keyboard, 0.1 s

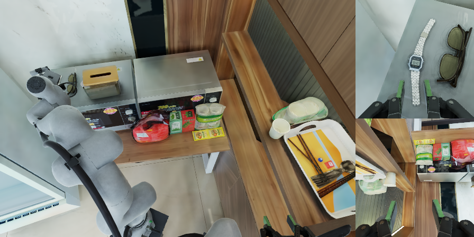R 284 712 94, 2 63 78, -100 8 -3, 57. L -652 978 751, -30 81 50, 87 1 50, 31. Camera 1331, 0 85 52, 100 0 0

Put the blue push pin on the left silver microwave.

R> x1 L> d1 r12 s5
